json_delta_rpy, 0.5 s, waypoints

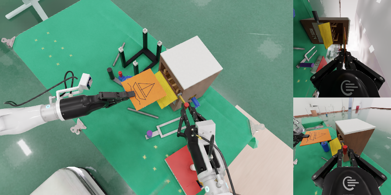R 547 -53 248, 53 77 -35, 83 -56 0, 17. L 438 107 260, 87 -50 -2, 2 -1 100, 3. Camera 307 -105 895, 24 25 -94, 72 -69 0

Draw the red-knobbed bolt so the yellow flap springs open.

{"right": {"rotation": {"roll": 0.4, "pitch": -0.5, "yaw": 0.0}, "grip": 0.00}, "left": {"position": {"x": 19.3, "y": -4.9, "z": -21.4}, "rotation": {"roll": 0.1, "pitch": 0.0, "yaw": 0.2}, "grip": 0.00}}
